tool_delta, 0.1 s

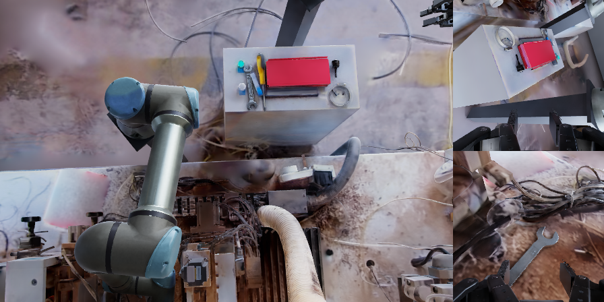R -303 1560 -177, -36 81 46, 74 -6 67, 63. L 666 1240 658, -79 61 -3, -59 -74 33, 42. Camera 1658, 0 99 16, 100 0 0

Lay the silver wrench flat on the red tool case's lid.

R465484516503504511501 L500500500500500500501
